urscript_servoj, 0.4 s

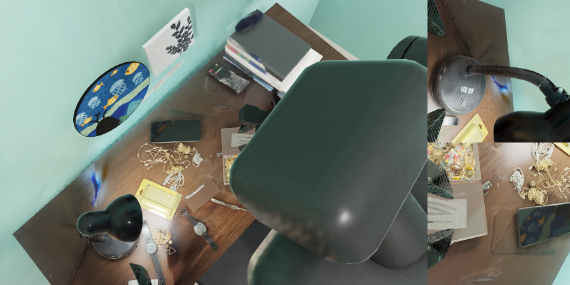R joints 25 -37 22 -115 -17 42 3, 244 -186 23, 40 29 -87, 57 -82 -1, 46. L joints 44 8 21 -109 5 4 -30, 269 337 110, 80 -21 -57, -25 -97 0, 95. Camera 117 103 1018, 18 -22 -96, -77 -64 0
servoj([0.4404, -0.6387, 0.3867, -2.0042, -0.2884, 0.7260, 0.0461]) # right
rq_move(131) # right
servoj([0.7716, 0.1350, 0.3709, -1.8982, 0.0792, 0.0715, -0.5225]) # left
rq_move(0) # left

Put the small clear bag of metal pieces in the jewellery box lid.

servoj([0.4371, -0.6408, 0.3889, -2.0026, -0.2895, 0.7241, 0.0464]) # right
rq_move(95) # right
servoj([0.7826, 0.1236, 0.3602, -1.9293, 0.0674, 0.1054, -0.5059]) # left
rq_move(107) # left
